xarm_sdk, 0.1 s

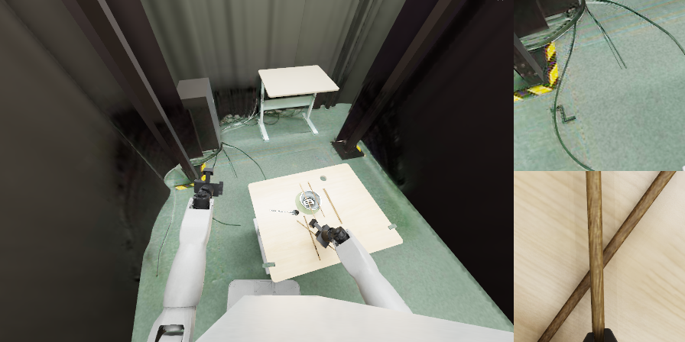R 387 -287 40, 25 18 -95, 73 -68 7, 5. L 590 295 274, 79 10 -61, 0 -99 -15, 89. Base. Camera 159 59 999, 57 0 -82, 0 -100 1
right.set_servo_cartesian([387.4, -287.0, 39.8, 176.0, -17.6, 48.1])
right.set_gripper_position(48)
left.set_servo_cartesian([590.4, 295.3, 273.8, -166.0, -51.1, -10.8])
left.set_gripper_position(845)
base.move(0.0, 0.0, 0.0)

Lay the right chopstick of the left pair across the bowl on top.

right.set_servo_cartesian([412.0, -286.8, 59.4, 175.0, -18.0, 55.9])
right.set_gripper_position(0)
left.set_servo_cartesian([590.3, 295.4, 273.8, -166.0, -51.1, -10.8])
left.set_gripper_position(844)
base.move(0.0, 0.2, 0.0)
